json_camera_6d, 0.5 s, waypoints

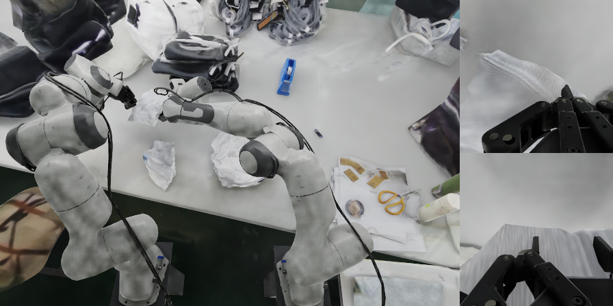R -321 -190 1220, -66 20 72, -28 83 -48, 62. L -434 -230 1227, 42 29 86, -28 -86 43, 0. Camera 1104, 1 -50 -87
{"right": {"position": [-0.321, -0.190, 1.220], "rotation": [0.698, 0.520, 0.492, -0.279, 0.830, -0.483], "gripper": 0.062}, "left": {"position": [-0.434, -0.230, 1.227], "rotation": [-0.866, 0.416, 0.278, -0.277, -0.862, 0.425], "gripper": 0.000}}

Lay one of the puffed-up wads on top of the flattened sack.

{"right": {"position": [-0.225, -0.168, 1.188], "rotation": [0.692, 0.474, 0.545, -0.190, 0.847, -0.496], "gripper": 0.061}, "left": {"position": [-0.282, -0.178, 1.194], "rotation": [-0.813, 0.512, 0.278, -0.351, -0.810, 0.470], "gripper": 0.000}}
